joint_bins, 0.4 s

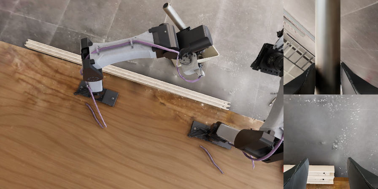R joints -7 79 84 -63 -6 -9, 308 -337 229, 54 3 -84, 6 -100 0, 42. L joints -61 101 110 -63 -27 87, 299 -11 296, 64 -24 -73, -42 68 -60, 26. Camera -110 22 920, 20 7 -98, 34 -94 0

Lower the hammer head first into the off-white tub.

128 128 128 128 128 128 123 128 131 130 128 121 131 0
